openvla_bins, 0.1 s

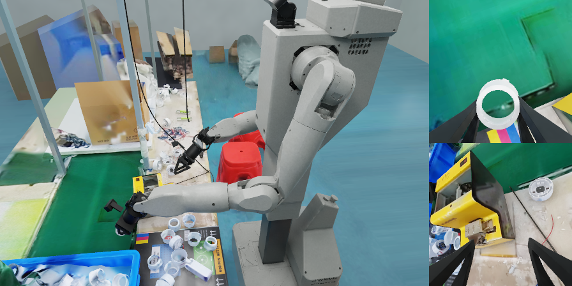R -175 127 1399, -67 74 3, -6 -9 99, 71. L -368 342 1214, -49 62 61, 28 -56 78, 44. Base. Camera 1024, 0 -83 -56

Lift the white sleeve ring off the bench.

122 131 133 139 130 128 203 122 138 134 126 127 123 103 128 128 128
